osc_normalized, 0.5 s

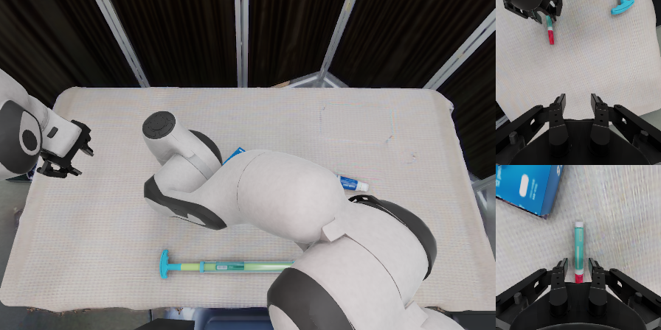R 506 194 42, 0 0 -100, -97 24 0, 38. L 471 417 226, 0 0 -100, -95 31 0, 44. Camera 233 3 870, 37 1 -93, 6 -100 1

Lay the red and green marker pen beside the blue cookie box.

[-0.122, -0.289, 0.590, -0.002, 0.000, -0.005, 0.10, 0.000, 0.000, 0.000, 0.000, 0.000, 0.000, -0.03]
